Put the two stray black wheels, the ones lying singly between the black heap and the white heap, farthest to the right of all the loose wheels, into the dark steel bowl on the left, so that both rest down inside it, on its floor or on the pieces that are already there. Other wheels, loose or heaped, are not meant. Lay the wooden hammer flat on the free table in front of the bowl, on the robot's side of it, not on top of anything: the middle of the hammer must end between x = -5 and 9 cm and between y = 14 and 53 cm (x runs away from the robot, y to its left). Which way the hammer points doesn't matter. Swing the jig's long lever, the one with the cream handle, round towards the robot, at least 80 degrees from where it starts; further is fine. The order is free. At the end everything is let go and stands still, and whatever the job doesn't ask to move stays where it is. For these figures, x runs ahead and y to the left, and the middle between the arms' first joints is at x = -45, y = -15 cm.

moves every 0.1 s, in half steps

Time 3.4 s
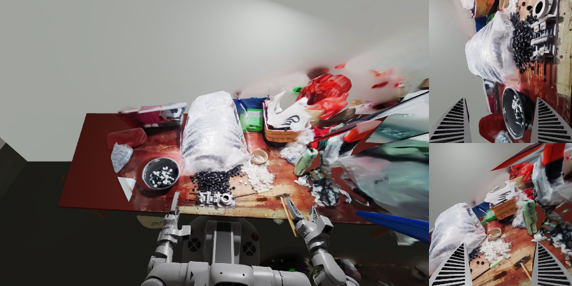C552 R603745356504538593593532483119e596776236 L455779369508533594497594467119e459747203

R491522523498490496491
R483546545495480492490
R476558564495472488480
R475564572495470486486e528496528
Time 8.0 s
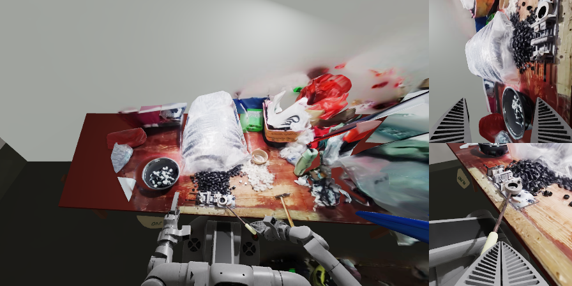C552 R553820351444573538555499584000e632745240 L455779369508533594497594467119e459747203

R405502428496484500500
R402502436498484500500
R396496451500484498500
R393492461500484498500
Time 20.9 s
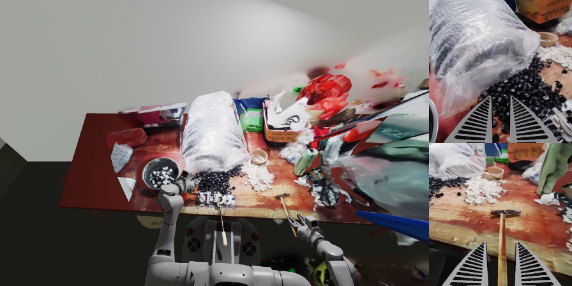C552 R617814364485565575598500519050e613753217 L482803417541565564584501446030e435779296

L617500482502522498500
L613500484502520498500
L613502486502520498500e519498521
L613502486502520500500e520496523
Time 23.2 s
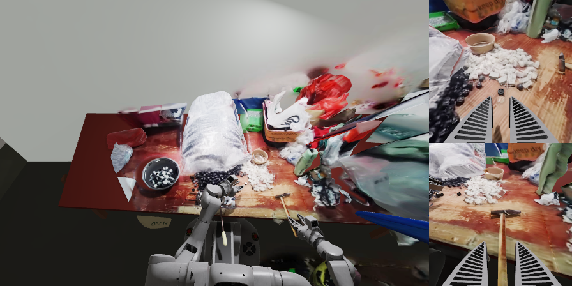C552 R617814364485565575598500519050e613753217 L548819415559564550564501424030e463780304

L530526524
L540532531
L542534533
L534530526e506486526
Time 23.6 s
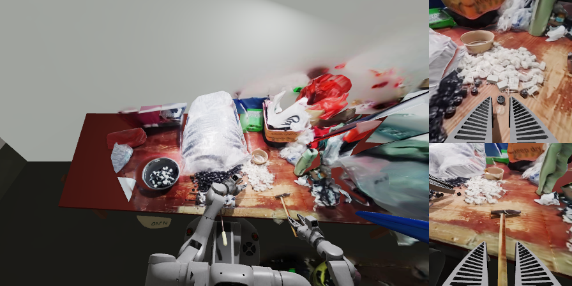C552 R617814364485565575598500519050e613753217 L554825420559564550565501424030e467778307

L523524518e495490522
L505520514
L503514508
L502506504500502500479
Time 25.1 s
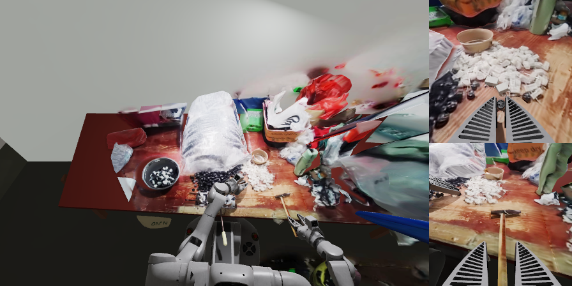C552 R617814364485565575598500519050e613753217 L557828422559563550564501423015e467777310

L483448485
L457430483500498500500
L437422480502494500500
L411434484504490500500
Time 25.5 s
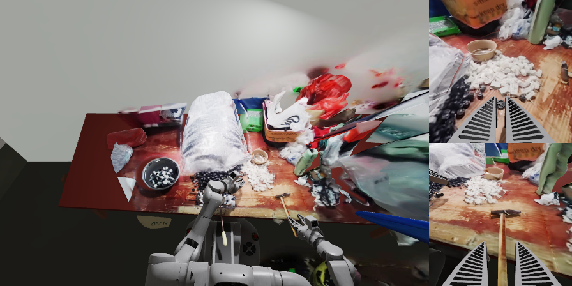C552 R617814364485565575598500519050e613753217 L551815419560562551565500424015e463778309

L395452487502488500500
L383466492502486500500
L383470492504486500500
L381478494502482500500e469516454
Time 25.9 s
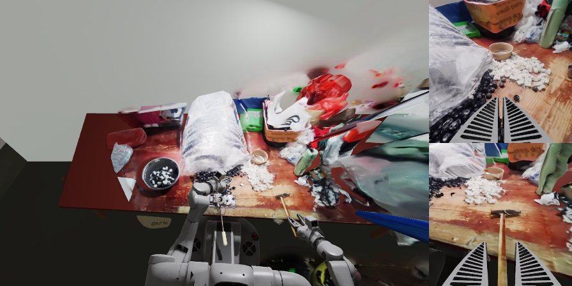C552 R617814364485565575598500519050e613753217 L526805417555560558572501431007e452780303

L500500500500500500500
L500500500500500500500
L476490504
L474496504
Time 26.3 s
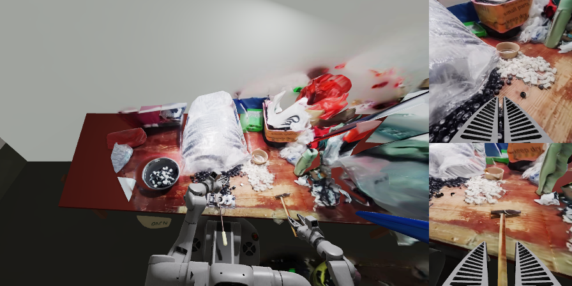C552 R617814364485565575598500519050e613753217 L523805418554560559574501432007e452781301

hold
hold
hold
L518516493498502502524
L539532485498504502524
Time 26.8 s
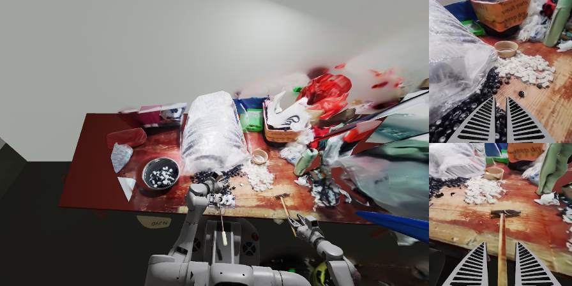C552 R617814364485565575598500519050e613753217 L524806417554560559573501432018e452781301

L559546480496504504512
L573554477496506504500
L565550480498506502500e549506481
L555544482498506502500e543504483
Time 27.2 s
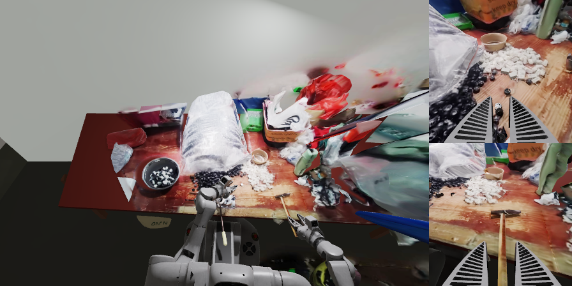C552 R617814364485565575598500519050e613753217 L538817412555563555570501429030e460782298

L535524488
L510506497
hold
hold
L513514517
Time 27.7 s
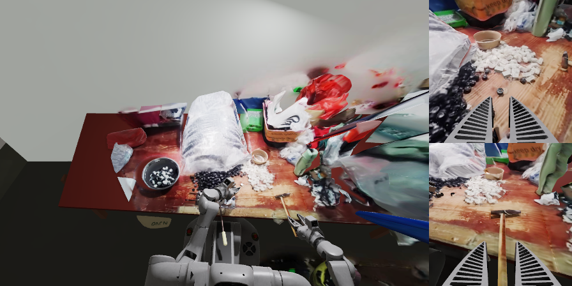C552 R617814364485565575598500519050e613753217 L541819412555564554569501428030e463782297

L526528532
L539530537
L545530539
L536526532
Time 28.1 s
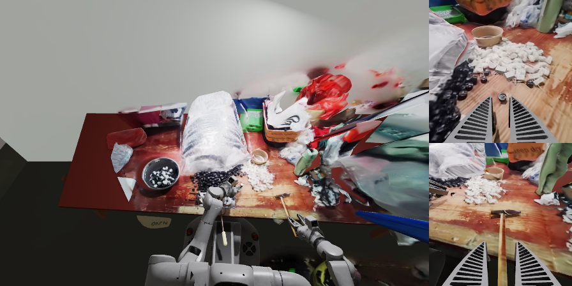C552 R617814364485565575598500519050e613753217 L547827419554564554569502428030e467781301

L528520522
L517512513e487494521
L513506507e481496519
L497506508500498500479
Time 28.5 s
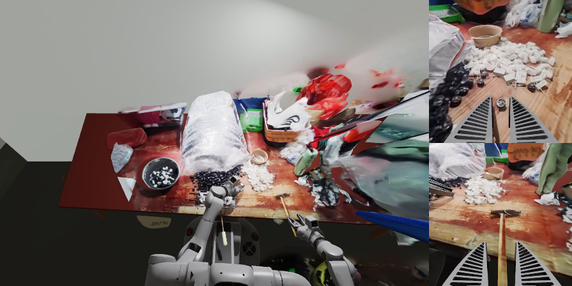C552 R617814364485565575598500519050e613753217 L550829421555563554569501428023e467780304

L500502504500498500479
L502498500500500500492
L504498498498500500495
L502498500498500498495
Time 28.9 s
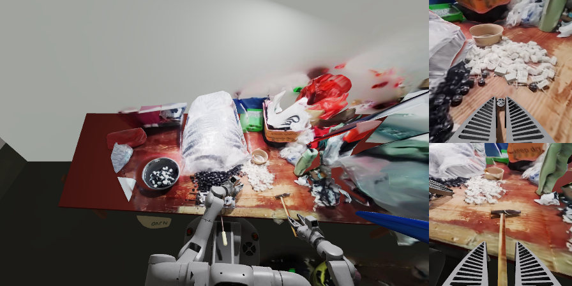C552 R617814364485565575598500519050e613753217 L550830421555564554570501428015e467779304

L502498500500500498495
L504500500500500500504
hold
hold
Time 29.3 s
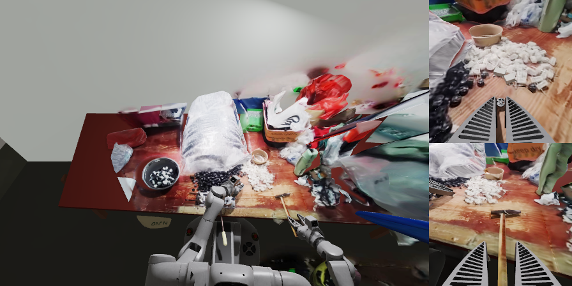C552 R617814364485565575598500519050e613753217 L551830421555564554570501428015e467779304

hold
hold
L491474493
L485450485
L461430485
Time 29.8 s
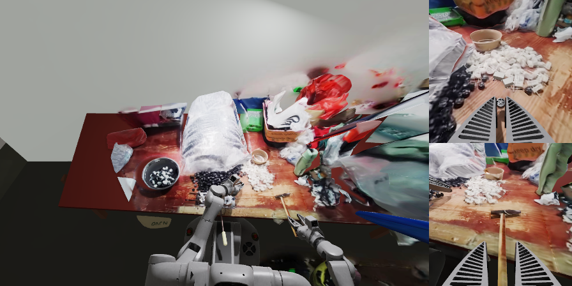C552 R617814364485565575598500519050e613753217 L549822419555564554570500428015e465780304

L443422482502496500500
L419428487504492498500
L405442490504490498500
L389460495504488500500
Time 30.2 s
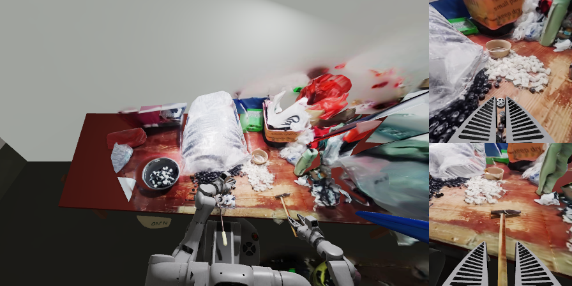C552 R617814364485565575598500519050e613753217 L533808417554561558573500432015e457781302

L390466497504486500500
L386476500504484500500e477512463
L386480502502482500500e485512463
L394484499500482498500
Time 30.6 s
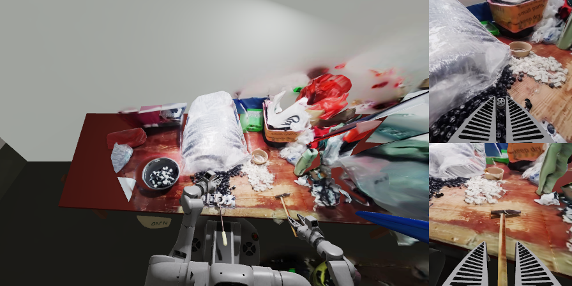C552 R617814364485565575598500519050e613753217 L513803417548560565580501440015e452783297

L390486503500480500500
L386492506500478502500
L386494506500478502500e490506477
L386496506500478500500e497506478
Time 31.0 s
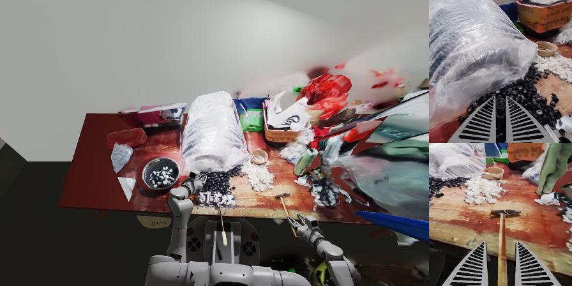C552 R617814364485565575598500519050e613753217 L486801419536560572589501455015e447783293

L392494507502478500500
L390494509502478502500
L388494509500478502500
L387496514500476502500
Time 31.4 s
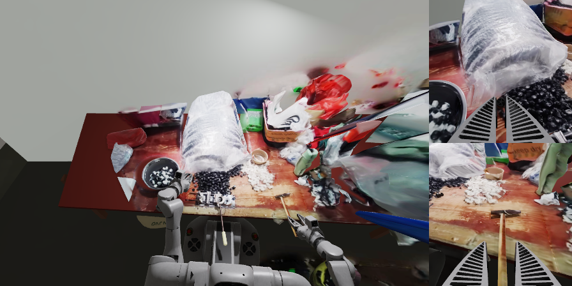C552 R617814364485565575598500519050e613753217 L467800421526559576595500468015e445784290

L387496520500476502500
L390504527498474500500
L390508535498472500500e524496530
L397514541500472502500e538496536
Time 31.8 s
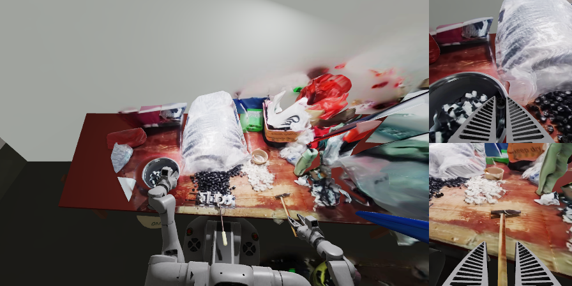C552 R617814364485565575598500519050e613753217 L440802427508560579599501489015e447783294

L411516548500476500500
L423530545498480500500
L439538544498484500500
L460546537498490500500e532492528
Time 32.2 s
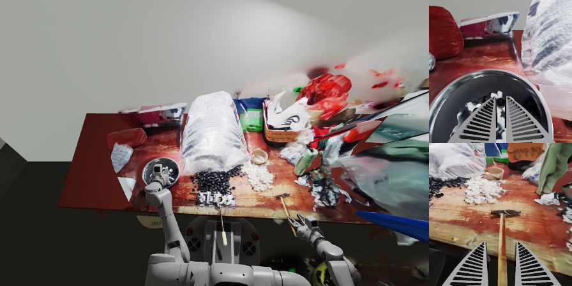C552 R617814364485565575598500519050e613753217 L424809435496562579600501504015e452781301

L474550532498494498500e526494522
L480550527496496500500
L484548525
L493526517500500500516
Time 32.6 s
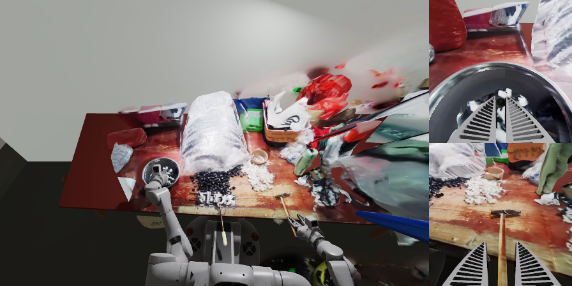C552 R617814364485565575598500519050e613753217 L419819440494563577600501507015e454780304

L500506506500500500516
L502496504500500500511
hold
hold
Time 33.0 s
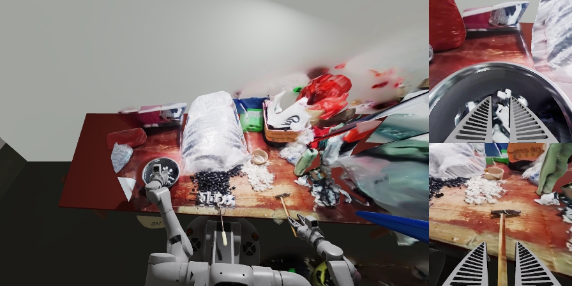C552 R617814364485565575598500519050e613753217 L420820440495563577600501507030e454780304

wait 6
L493476488504498500500
L490452477506498502500
R497520516 L481428461508496501500
R496540534500498500500 L473414452510492501500
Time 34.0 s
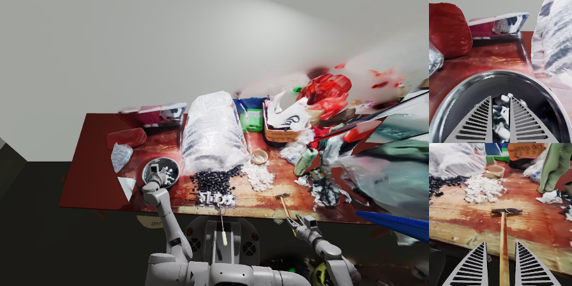C552 R616817366484565574598501520050e614754219 L417808435492560580600501509030e454781301

R499546546 L448420449512488501500
R501546550502496498500 L431430451512486501500
R501536544502498498496 L411448454510484503500
R502526536 L401460459510482503500
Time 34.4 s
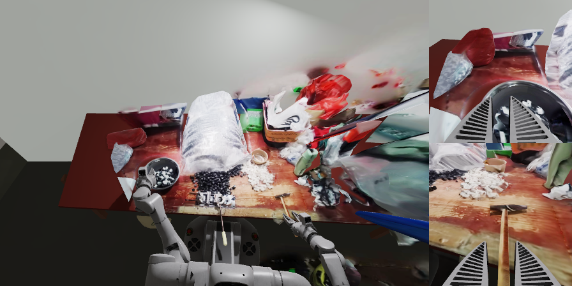C552 R615827374483565574598501521048e615758227 L401795426482553583598501520030e452783297

R502516524 L401466463510482503500e507504489
R503510516 L404466468510482503500e508502495
R503504510502500500460 L404464470512482503500
R504500506502500500460 L402462471512482505500
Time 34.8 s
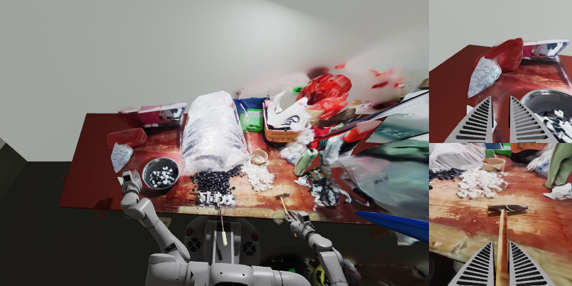C552 R615829376484565575598501521022e616760229 L379790418469547582594502534030e452783296

R502500502500498498475 L406462470510484503500
R500500500500498498483 L404460472512484503500
R500500500500500500483 L414464478510486503500
R500500500500500500483 L431472481508488503500
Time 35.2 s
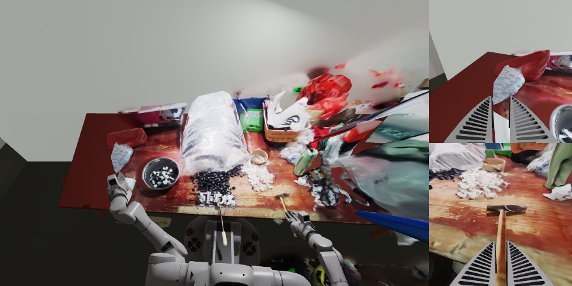C552 R615829376484565575598500521019e616760229 L362784412459542581590501544030e450782297

L463482492506494502500
L492490503
L502494504
L502496504
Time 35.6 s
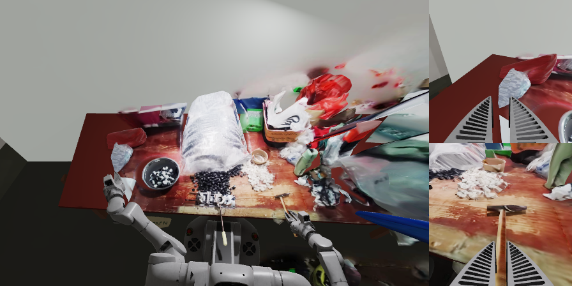C552 R615829376484565575598500521019e616760229 L357782410456540581588501547030e449782298

L502498504
L502498504
hold
hold
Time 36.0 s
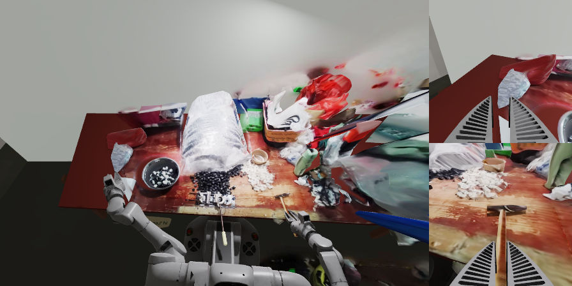C552 R615829376484565575598500521019e616760229 L357782411457540581588501547030e449782298

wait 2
R496474498
R492446497
R478418501
R466410502500496502490
